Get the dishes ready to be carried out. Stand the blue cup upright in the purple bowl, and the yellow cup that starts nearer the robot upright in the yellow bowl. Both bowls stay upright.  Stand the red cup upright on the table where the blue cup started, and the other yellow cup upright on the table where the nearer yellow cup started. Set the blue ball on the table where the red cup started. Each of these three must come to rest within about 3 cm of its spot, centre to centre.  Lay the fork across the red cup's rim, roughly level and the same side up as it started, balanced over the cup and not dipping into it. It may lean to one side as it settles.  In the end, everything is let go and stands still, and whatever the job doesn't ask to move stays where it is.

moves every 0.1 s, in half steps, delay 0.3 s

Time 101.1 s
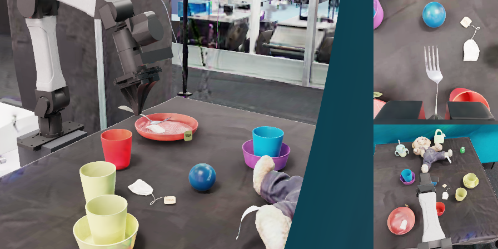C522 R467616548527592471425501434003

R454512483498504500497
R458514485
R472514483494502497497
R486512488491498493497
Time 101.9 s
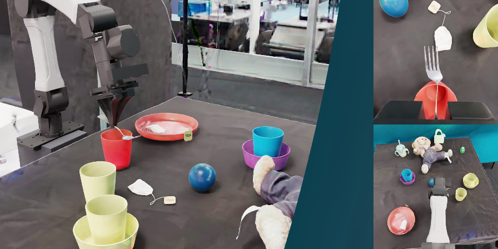C522 R455622543519594473420499441003

R504502483489498489497
R502506486489498489497
R502504486489498491497
R501498488489498491497
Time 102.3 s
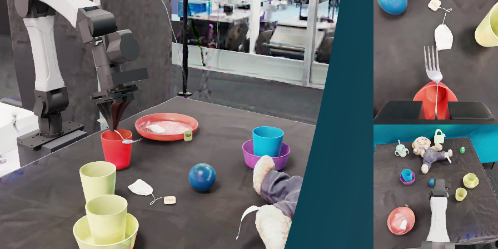C522 R455624542520594472420500440003

R501494488491498491497
R499494488491498493497
R501494488491498493497
R501494488491498493497
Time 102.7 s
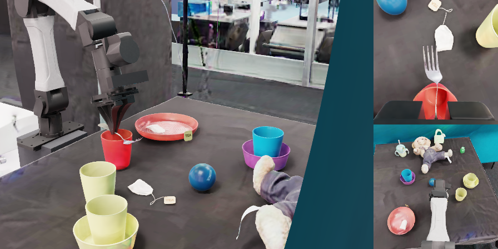C522 R455626542521594472420500440003

R501494488491500493497
R501494488493500495497
R501496492
R502496496
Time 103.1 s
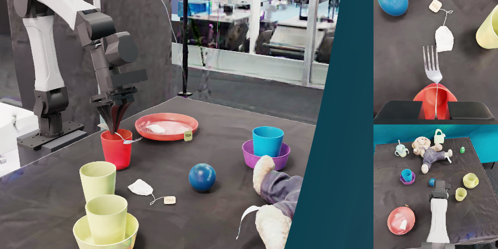C522 R455625542523593470420500440003

hold
R498498502
R497500504
R497500504
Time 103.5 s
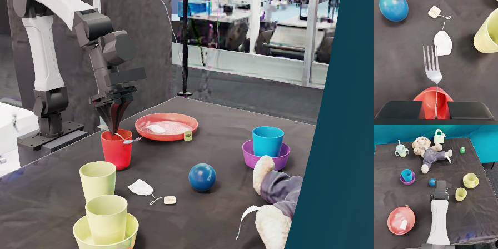C522 R455625540525591468420501440003

R497500504
hold
hold
hold
hold
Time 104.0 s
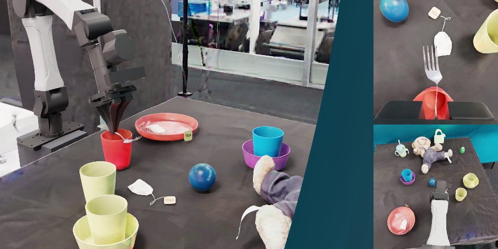C522 R455625540525591468420501440003

R498502502500500502521
R498502502500500502521
R498502502500500502519
hold
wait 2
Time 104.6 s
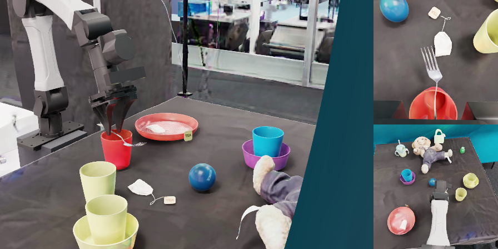C522 R455625540525591468420501440026

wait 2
R493484507
R490468513
R484446518500500500507
R486424520500500500507
R493408513498500498533
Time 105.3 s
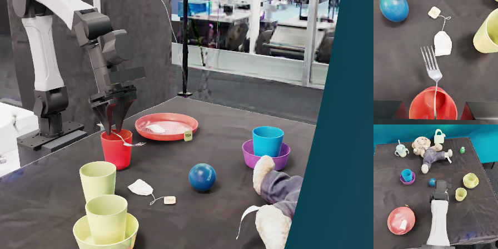C522 R454624541524592468420500440025

R495402513498502498528
R493420513500502500531
R490436513502502502512
R489460511502502504508
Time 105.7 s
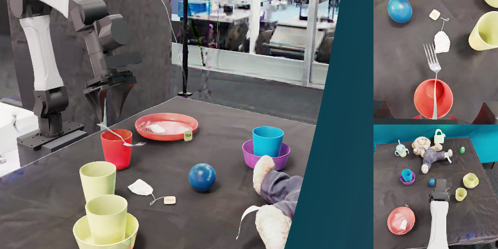C522 R453613543526591467421501439062

R491476509
R495486505
R500486502
R502484498
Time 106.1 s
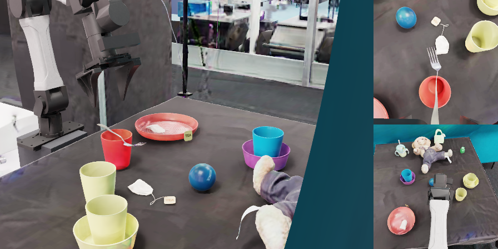C522 R452607544525591468421501439074

R504484498
R503486496
R503492496
R502496498
